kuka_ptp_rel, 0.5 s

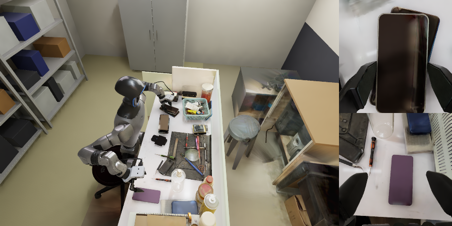R joints 59 -53 -85 -40 76 62 28, 140 -314 128, 67 8 -74, 12 -99 0, 80. L joints 43 59 44 -29 -48 54 -29, 146 312 23, 47 -12 -87, -25 -97 0, 68. Camera 331 -650 1002, -13 68 -73, 98 18 0

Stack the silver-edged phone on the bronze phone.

R: GRIP(81.8)
L: PTP_REL {A1 1.57, A2 1.44, A3 5.62, A4 -1.63, A5 -2.32, A6 3.73, A7 -1.81}
L: GRIP(56.4)
